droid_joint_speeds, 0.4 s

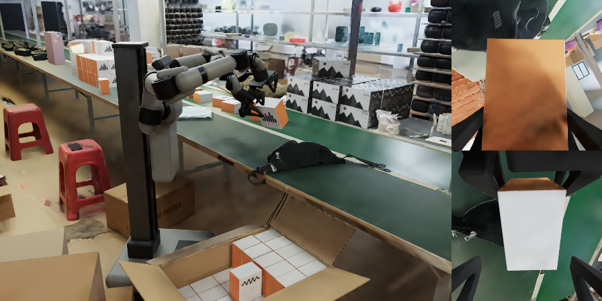R joints -82 64 -45 -106 11 -20 -79, 451 -106 749, 29 36 -89, 50 73 46, 83. L joints -94 46 -71 -128 -81 -34 -49, 442 -48 676, 85 -26 -47, 48 76 45, 62. Camera 455 -1688 1092, -10 93 -34, 99 11 0

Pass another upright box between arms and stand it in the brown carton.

[0.00, -0.02, 0.01, 0.01, 0.00, 0.00, -0.01, 0.06, -0.01, 0.00, 0.00, 0.01, 0.00, 0.00, 0.01, 0.76]
